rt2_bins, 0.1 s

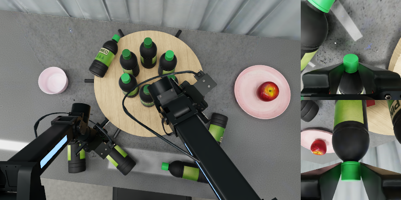R 453 -151 218, 43 -57 -70, 78 63 -2, 29. L 299 211 36, -19 -19 -96, 74 -68 -1, 29. Camera 314 1 853, 18 1 -98, 0 -100 -1

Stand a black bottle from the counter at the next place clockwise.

0 128 128 127 128 128 128 201 126 126 141 117 138 127 198
